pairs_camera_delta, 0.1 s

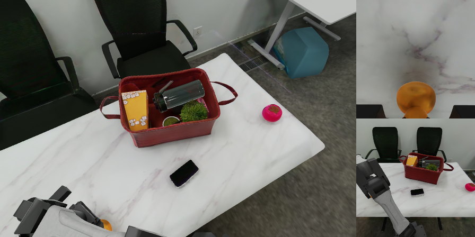R -242 356 593, 3 52 86, 59 -70 40, 25. Camera 775, 0 -51 -86

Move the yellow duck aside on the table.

position x=-6 y=+7 z=+12 rotation rx=+0.4 ry=-0.7 rz=+1.3 grip=-5
